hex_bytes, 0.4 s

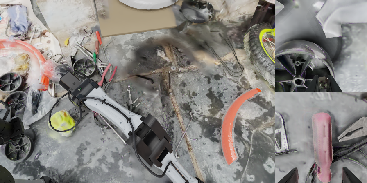R -202 782 285, -18 97 19, 74 0 67, 49. L -469 789 156, 1 100 -2, 89 0 46, 11. Camera 859, 0 91 40, 100 0 0

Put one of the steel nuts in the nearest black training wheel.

8008008008008008007E27DF7A08328017F47FDFFF
